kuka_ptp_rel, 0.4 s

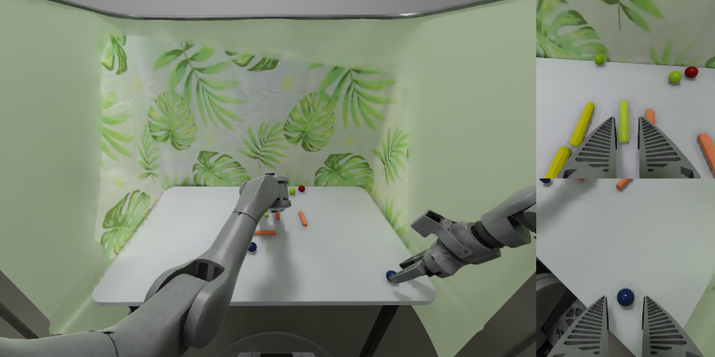R joints -92 -70 21 -122 32 -67 46, 281 -356 51, 31 27 -91, 65 -76 -1, 58. L joints 39 -14 17 -73 -30 53 47, 593 24 45, 71 7 -70, 11 -99 1, 38. Base. Camera -120 23 596, 86 0 -50, 0 -100 0

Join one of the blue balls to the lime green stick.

R: PTP_REL {A1 0.92, A2 0.90, A3 -2.72, A4 0.69, A5 -0.35, A6 1.16, A7 -1.48}
R: GRIP(57.7)
L: PTP_REL {A1 -1.25, A2 0.60, A3 0.45, A4 4.50, A5 0.45, A6 -2.93, A7 -2.27}
L: GRIP(39.1)
